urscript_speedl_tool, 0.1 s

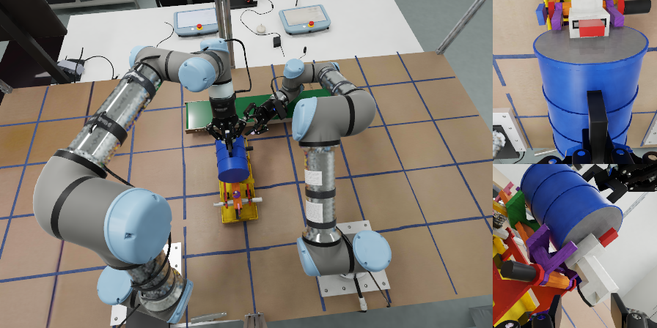R -26 869 564, -74 -2 -68, -46 -72 52, 48. L -73 739 414, 8 87 -49, 99 -1 13, 13. Camera 1019, -2 91 42, 100 2 0

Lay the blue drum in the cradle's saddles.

speedl(in_tool([0.000, 0.000, 0.000, 0.00, 0.00, 0.00]), a=5) # right
rq_move(116) # right
speedl(in_tool([0.007, -0.001, 0.013, 0.00, 0.04, 0.00]), a=5) # left
rq_move(255) # left
